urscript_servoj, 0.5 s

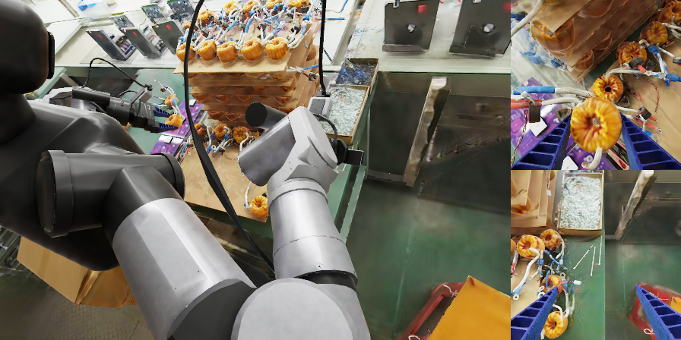R joints 46 -79 -33 -145 -53 51 -48, 292 -371 199, 58 2 -81, 3 -100 0, 103. L joints -6 90 -30 -130 56 25 79, 344 225 149, 50 -46 -74, -70 -72 -3, 61. Camera -40 -526 746, 36 47 -81, 39 -86 -33
servoj([0.8044, -1.3817, -0.5706, -2.5306, -0.9309, 0.8879, -0.8449]) # right
rq_move(0) # right
servoj([-0.1093, 1.5652, -0.5230, -2.2683, 0.9765, 0.4402, 1.3774]) # left
rq_move(104) # left

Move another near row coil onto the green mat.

servoj([0.0114, 1.2745, -0.3232, -1.7736, 0.6531, 0.4758, 0.9225]) # left
rq_move(205) # left
